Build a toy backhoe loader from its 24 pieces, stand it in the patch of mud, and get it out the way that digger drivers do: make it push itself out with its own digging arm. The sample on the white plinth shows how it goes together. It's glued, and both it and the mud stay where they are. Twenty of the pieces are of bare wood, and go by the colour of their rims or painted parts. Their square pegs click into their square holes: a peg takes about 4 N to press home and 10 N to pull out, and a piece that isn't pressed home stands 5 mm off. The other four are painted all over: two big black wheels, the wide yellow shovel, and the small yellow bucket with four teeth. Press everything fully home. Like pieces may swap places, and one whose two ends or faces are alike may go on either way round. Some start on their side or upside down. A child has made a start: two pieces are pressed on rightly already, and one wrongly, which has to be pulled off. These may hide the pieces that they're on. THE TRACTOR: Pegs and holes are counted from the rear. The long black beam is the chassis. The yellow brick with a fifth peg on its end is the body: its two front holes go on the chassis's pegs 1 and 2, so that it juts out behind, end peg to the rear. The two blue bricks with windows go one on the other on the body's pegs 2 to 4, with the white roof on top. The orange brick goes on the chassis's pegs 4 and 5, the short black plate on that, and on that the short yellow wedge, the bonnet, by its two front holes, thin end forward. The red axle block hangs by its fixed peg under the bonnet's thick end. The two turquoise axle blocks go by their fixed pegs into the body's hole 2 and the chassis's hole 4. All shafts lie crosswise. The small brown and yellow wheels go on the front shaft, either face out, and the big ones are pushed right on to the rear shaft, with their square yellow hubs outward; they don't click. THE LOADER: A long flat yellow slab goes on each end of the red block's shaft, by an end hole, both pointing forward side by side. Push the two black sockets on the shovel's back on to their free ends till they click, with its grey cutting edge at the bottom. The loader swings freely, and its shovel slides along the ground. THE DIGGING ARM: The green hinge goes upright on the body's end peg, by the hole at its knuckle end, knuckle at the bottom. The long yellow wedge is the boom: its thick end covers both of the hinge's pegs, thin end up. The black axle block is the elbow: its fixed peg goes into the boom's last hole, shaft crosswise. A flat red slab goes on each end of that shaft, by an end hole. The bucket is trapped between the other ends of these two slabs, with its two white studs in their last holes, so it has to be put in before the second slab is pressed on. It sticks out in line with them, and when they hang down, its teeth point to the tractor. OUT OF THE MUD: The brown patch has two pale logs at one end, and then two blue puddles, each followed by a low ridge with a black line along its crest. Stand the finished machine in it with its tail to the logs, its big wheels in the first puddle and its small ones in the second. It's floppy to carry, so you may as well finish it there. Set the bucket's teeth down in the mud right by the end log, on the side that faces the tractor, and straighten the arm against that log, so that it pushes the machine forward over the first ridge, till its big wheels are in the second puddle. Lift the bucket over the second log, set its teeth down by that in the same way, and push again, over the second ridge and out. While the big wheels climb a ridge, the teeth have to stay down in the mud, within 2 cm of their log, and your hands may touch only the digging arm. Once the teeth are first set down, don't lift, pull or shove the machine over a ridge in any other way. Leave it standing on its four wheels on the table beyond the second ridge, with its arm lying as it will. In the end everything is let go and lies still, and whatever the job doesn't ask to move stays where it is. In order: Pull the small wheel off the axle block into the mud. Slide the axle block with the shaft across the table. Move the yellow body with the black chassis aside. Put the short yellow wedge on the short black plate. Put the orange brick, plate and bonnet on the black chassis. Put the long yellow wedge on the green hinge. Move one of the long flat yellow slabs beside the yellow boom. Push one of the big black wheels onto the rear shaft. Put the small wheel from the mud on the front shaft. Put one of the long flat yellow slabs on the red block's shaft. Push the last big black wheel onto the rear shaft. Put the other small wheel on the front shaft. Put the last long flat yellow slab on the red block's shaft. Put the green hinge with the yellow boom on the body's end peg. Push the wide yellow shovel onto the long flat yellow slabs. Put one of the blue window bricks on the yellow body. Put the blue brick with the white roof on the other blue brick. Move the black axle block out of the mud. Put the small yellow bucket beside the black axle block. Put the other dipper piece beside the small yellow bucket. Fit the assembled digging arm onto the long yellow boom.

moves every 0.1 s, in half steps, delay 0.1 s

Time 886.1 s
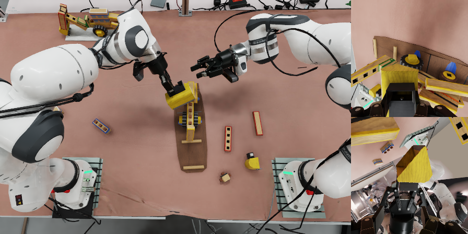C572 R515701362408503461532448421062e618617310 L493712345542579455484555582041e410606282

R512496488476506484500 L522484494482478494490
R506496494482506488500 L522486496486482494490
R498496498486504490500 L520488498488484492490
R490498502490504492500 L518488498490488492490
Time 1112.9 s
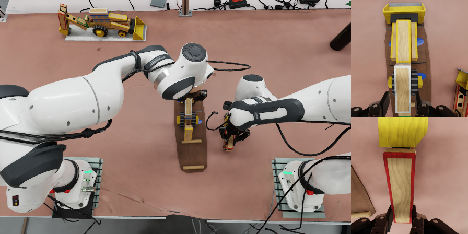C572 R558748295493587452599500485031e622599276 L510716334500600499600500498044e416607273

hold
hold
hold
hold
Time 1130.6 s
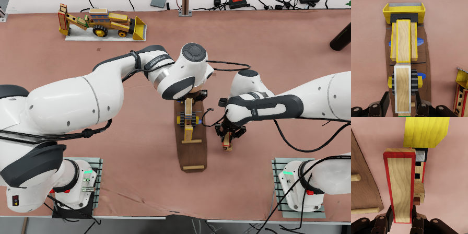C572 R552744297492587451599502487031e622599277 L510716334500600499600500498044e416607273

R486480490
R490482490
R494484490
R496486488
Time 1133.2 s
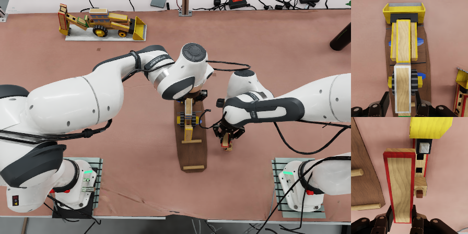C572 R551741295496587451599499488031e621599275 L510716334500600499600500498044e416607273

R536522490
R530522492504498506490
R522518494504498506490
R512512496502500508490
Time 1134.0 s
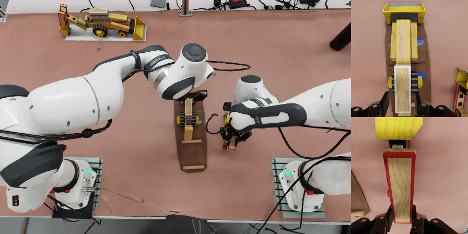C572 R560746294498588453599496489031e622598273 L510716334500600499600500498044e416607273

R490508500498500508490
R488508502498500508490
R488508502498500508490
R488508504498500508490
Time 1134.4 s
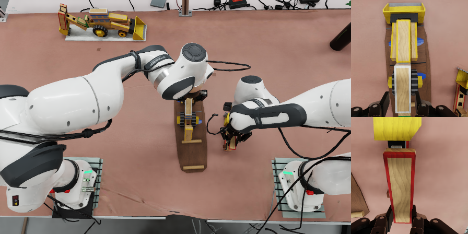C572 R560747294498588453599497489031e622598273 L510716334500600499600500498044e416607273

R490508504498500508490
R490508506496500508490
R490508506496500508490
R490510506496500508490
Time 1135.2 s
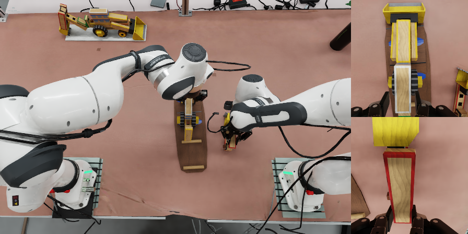C572 R561747295497589454599497488031e622598274 L510716334500600499600500498044e416607273

R486510500496498506490
R486510500496498506490
R486508498496500506490
R486506498496500506490
R488504500
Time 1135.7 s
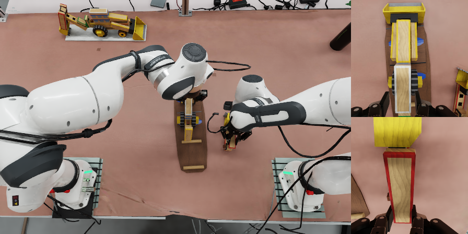C572 R560748295497588453599498490031e622599275 L510716334500600499600500498044e416607273

R488500500
R492498500
R496496500
R500496498
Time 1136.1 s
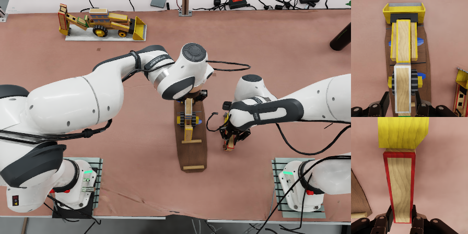C572 R559749295495588452599500489031e622599277 L510716334500600499600500498044e416607273

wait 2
R502498498
R502498498
R502498498
R502498498
R504498498
R502498498
R504498498
R504498498
R504498498
R504498498
R504498498
R506498498
R504500498
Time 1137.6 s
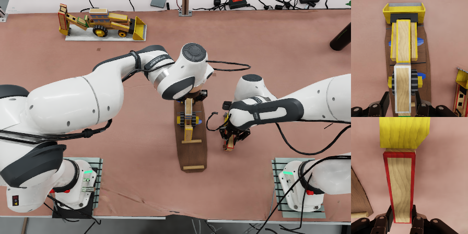C572 R559748295494587452599500489031e622599277 L510716334500600499600500498044e416607273

hold
R502502498
R500504500
R500504500
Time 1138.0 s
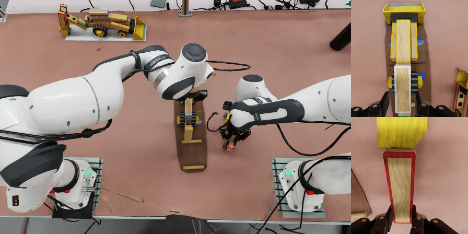C572 R559748295495588452599500489031e622599276 L510716334500600499600500498044e416607273

R498504500
R498506502
R498506502
R498508502
R498508502
R498510502
R496510502
R496510502
R496510504
R496510504
R496510502
R496508500
R496508500
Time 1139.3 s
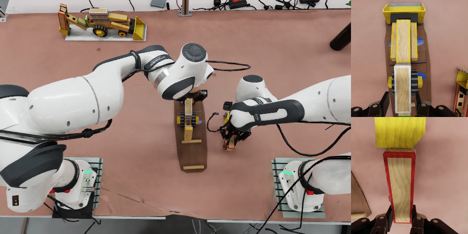C572 R559749295495588453599500489031e622599276 L510716334500600499600500498044e416607273

R496508500
R496508500
R496506500
R496504500
R496500500
R496498500
R496494500
R496492500
R494492500
R490492502
R490492502
R492492502
R492494502
R492494502
R492496502
R494500500
hold
R500504498
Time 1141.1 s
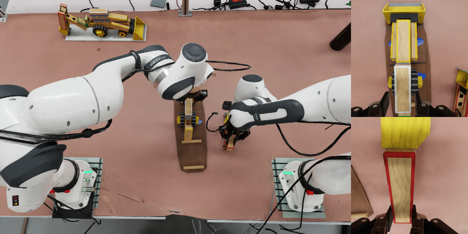C572 R559748296494588453599501489031e622599276 L510716334500600499600500498044e416607273

R500504498
R500504500
R500506502
R500506502
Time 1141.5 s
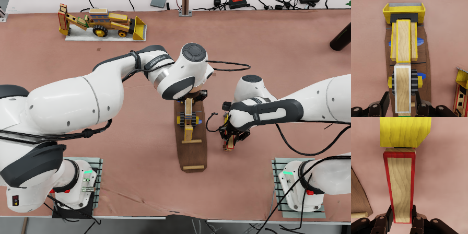C572 R559749295494588452599501489031e622599277 L510716334500600499600500498044e416607273

R500506502
R500508502
R500508502
R500508502
R500508502
R500508502
R500508502
R500508502
R500508502
R500508502
R500504502
R502498502
R498482502
R494466502
R484462504
R478460502
R478462502498502496490
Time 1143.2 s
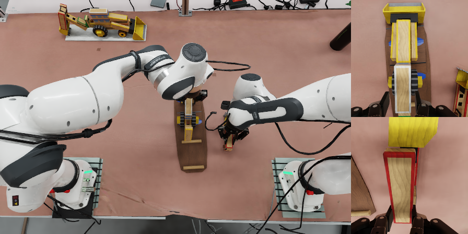C572 R556747296494587452599502490031e622599277 L510716334500600499600500498044e416607273

R486470498
R490474498
R492478498
R492480498
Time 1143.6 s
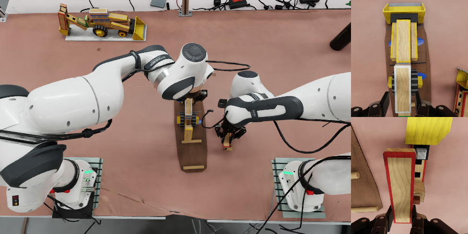C572 R553744296493587451599502490031e621599277 L510716334500600499600500498044e416607273

R494482498
R494482498
R494482498
R498486498
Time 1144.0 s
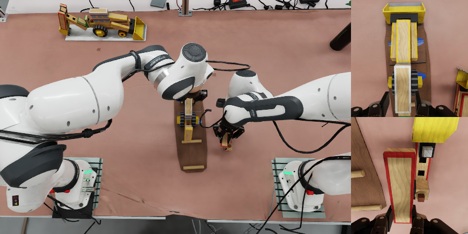C572 R550743296493587451599502489031e621599277 L510716334500600499600500498044e416607273

R502488498
R506490498498500494490
R508492498498500494490
R508492498498500494490
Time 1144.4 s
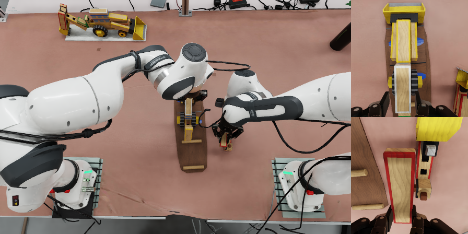C572 R549742296493587451599502489031e621599276 L510716334500600499600500498044e416607273

R508492500
R508494502
R508496504
R506498504
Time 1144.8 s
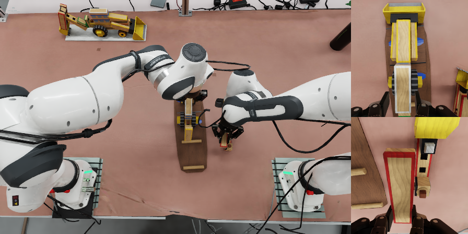C572 R549741296494586450599500489031e621599276 L510716334500600499600500498044e416607273

R506498502
R504500502
R504500502
hold
hold
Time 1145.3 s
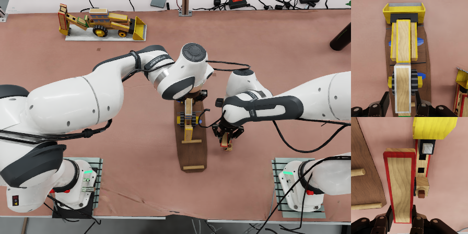C572 R550741296495587450599499489031e621599277 L510716334500600499600500498044e416607273

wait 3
R508504496
R514508494502500500490
R530516488
R540522486506500500490
R540524486506500502490
R536522490508498504490
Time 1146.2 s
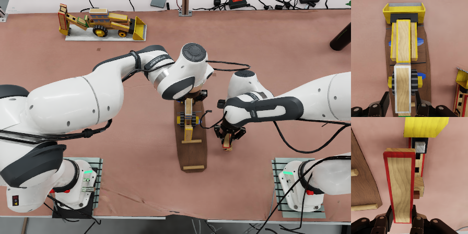C572 R553743295496586449599498489031e621599276 L510716334500600499600500498044e416607273

R530518492508500506490
R520512496508500506490
R514512498506500506490
R506512498506502508490
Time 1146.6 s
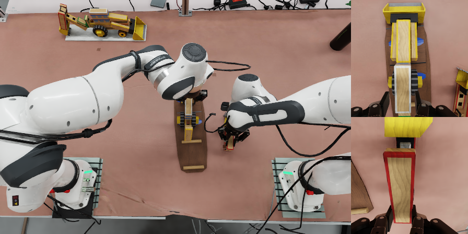C572 R558746293498587451599497490031e622599275 L510716334500600499600500498044e416607273

R502510498504502508490
R500510498504502508490
R498508500502502508490
R496506502502502508490
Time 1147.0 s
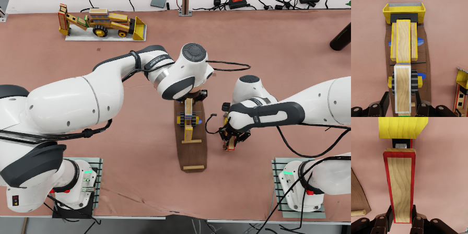C572 R559747293498588452599497490031e622599275 L510716334500600499600500498044e416607273

R496506504502502508490
R496506504502502508490
R496508506502502508490
R496508506502500506490
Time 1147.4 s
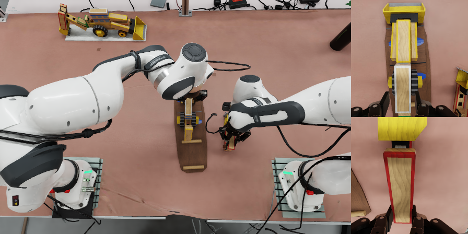C572 R559747294497588452599497489031e622599275 L510716334500600499600500498044e416607273

R496508506502500506490
R496508506502500506490
R496508506502500506490
R496508506502500506490
R498508502
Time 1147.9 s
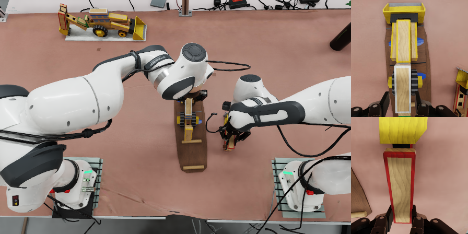C572 R559747295497588453599498489031e622599275 L510716334500600499600500498044e416607273

R498506498
R498504496
R496502496
R496502498
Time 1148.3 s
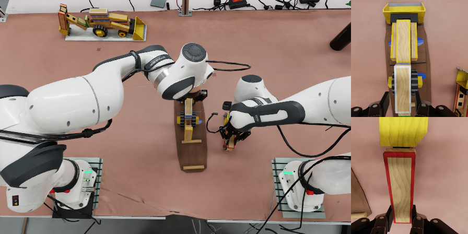C572 R559748295496588453599499490031e622599275 L510716334500600499600500498044e416607273

R496502498
hold
hold
hold
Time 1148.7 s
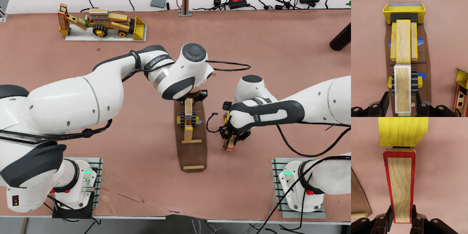C572 R559748295495588453599500489031e622599276 L510716334500600499600500498044e416607273

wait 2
R496498500
R496498502
R494498502
R494496502
R494498502
R496500502
R496500502
R496502502
R496504502
R496504502
R496504502
R498504502
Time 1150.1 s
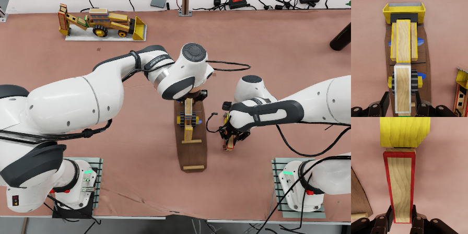C572 R558749295495588453599500489031e622599276 L510716334500600499600500498044e416607273

R498504502
R498504502
R498506502
R498508502
R498508502
R498510502
R498508500
R498504500
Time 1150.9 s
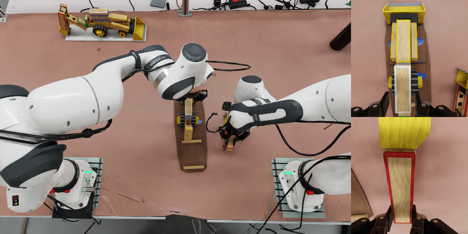C572 R558750295494588453599500488031e621599277 L510716334500600499600500498044e416607273

hold
hold
hold
hold
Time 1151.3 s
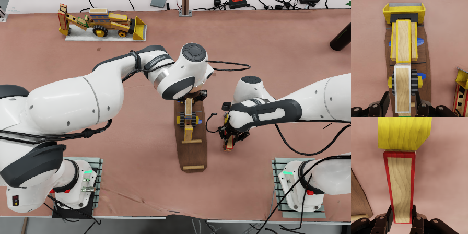C572 R558750295494588453599501488031e621600278 L510716334500600499600500498044e416607273

hold
hold
R504500502
R506504502
R506508500
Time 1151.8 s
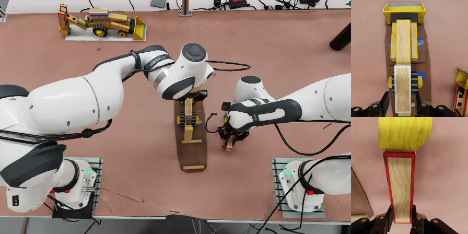C572 R558750295494588453599501489031e621600278 L510716334500600499600500498044e416607273

R504510500
R504512500
R504516500
R504518498
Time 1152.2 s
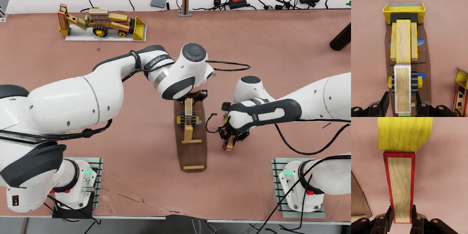C572 R558750295495588453599500489031e621600279 L510716334500600499600500498044e416607273

R506520498
R506522498
R508522498
R508520498
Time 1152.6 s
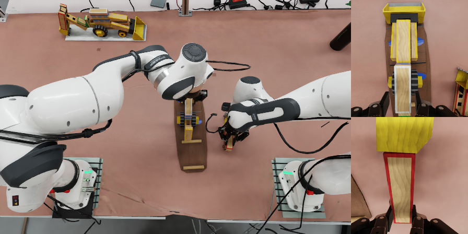C572 R558751295495588452599500489032e621600280 L510716334500600499600500498044e416607273

R508520498
R508520498
R508520498
R508520498
R506516498
R504512498
R502510500
R500506500
R500504500
R500504500
R500504500
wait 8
R500502502500500500514
R500498504500500500512
R500498504500500500512
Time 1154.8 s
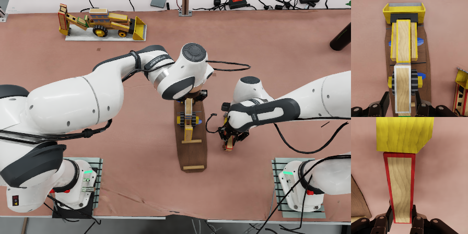C572 R558751295495588452599500489032e621600280 L510716334500600499600500498044e416607273

R500498504500500500507
R502492506
R504484510
R506466518
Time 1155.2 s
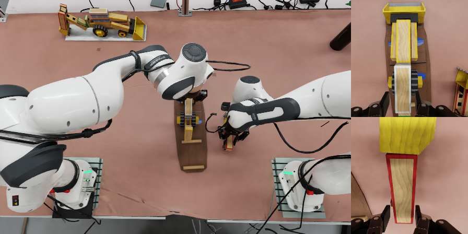C572 R558751296495588453599500489044e621600280 L510716334500600499600500498044e416607273

R508448524
R510438530
R514432534
R532440530
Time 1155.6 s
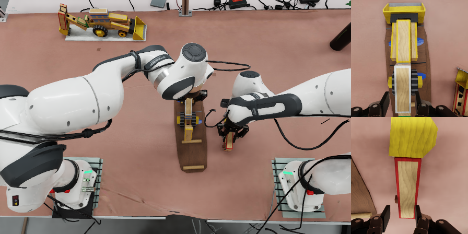C572 R557747299494587451599501489044e622600279 L510716334500600499600500498044e416607273

R550452522506500496500
R576458523506500496500
R594460523506498494500
R588468517506498496500
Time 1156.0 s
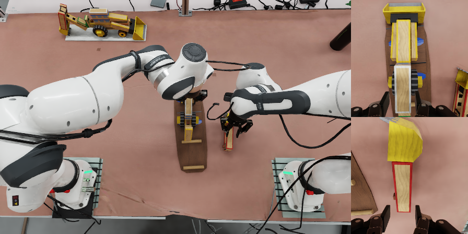C572 R561741303495587452599500489044e624598274 L510716334500600499600500498044e416607273

R594466515506498496500
R598464513508498496500
R608462513508498494500
R592466511508498496500
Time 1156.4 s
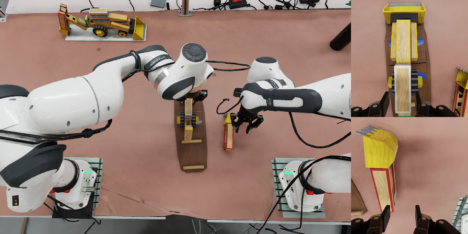C572 R572737307497588452599498489044e627597268 L510716334500600499600500498044e416607273

R594462505506498496500 L508500496
R596460499 L516498492502502500500
R604458497 L526498490
R588464495e529500418 L526498490
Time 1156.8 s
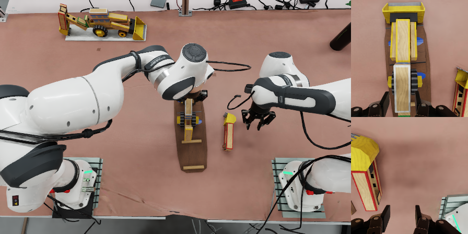C572 R582734309499588453599496490044e629596261 L510716334500600499600500498044e416607273

R590464489e531502412 L538498488504502502500
R592462481 L548500486504504504500
R594458475 L560504483506504506500
R576464475 L554508491506504506500
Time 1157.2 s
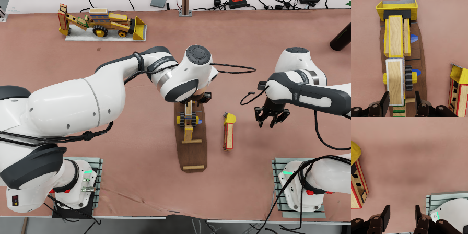C572 R595729310499588453599495489044e632596255 L513714331501600499600499496044e416607273

R576464469504500504500 L568516487508504506509
R578464465 L578522483508504506509
R586464461502500506500 L590524479508506506508
R578466463502500506500 L596534477506506506500
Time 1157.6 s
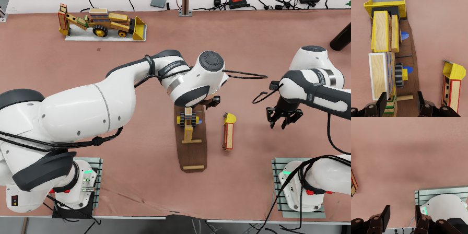C572 R606724308499588452599496490044e635597245 L523714327500600501600500493053e422610272

R568470463504500506500 L600542477506506506500
R558474465504500506500 L598550477504504504500
R546480466504500504500 L596558477
R538484470e511522432 L594564475
